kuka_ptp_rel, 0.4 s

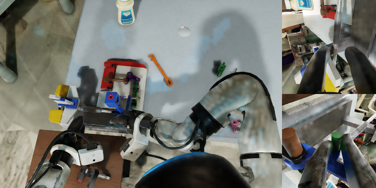R joints -97 -40 108 -36 2 55 2, 272 41 69, 54 55 -64, 30 58 76, 20. L joints -31 90 -51 -35 12 17 5, 289 142 94, 76 -43 -48, -43 22 -88, 19. Camera 111 33 661, 33 -11 -94, -32 -95 0

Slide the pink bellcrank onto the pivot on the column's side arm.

R: PTP_REL {A1 -2.57, A2 -6.78, A3 0.58, A4 -11.24, A5 0.09, A6 4.15, A7 0.44}
R: GRIP(18.4)
L: GRIP(19.7)
